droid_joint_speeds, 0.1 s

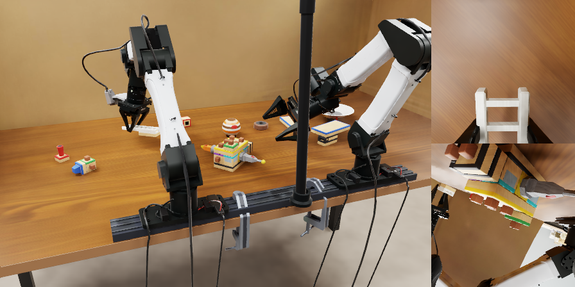R joints 7 67 22 -9 -59 107, 204 -74 116, 17 89 -42, -94 2 -34, 95. L joints 3 133 114 -66 -12 -45, 469 300 67, 8 19 -98, 74 -67 -7, 31. Camera -722 420 517, 87 -30 -40, -33 -95 -1

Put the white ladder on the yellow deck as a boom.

[0.00, 0.00, 0.00, 0.00, 0.00, 0.00, 0.00, -0.13, -0.10, -0.04, -0.05, 0.10, 0.57, 1.00]
